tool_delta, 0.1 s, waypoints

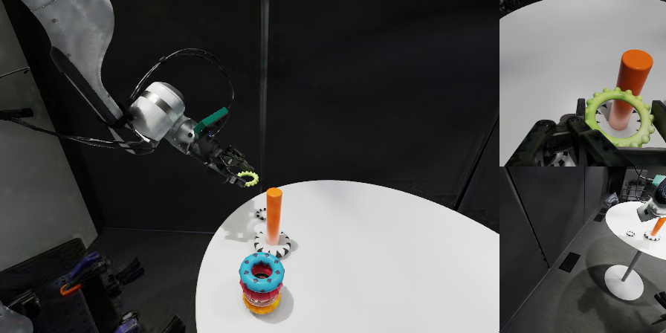R -11 343 577, 82 50 -27, -32 1 -95, 66. Camera 542, -1 47 88, 100 1 0

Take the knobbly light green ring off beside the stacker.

R433492531495501500490
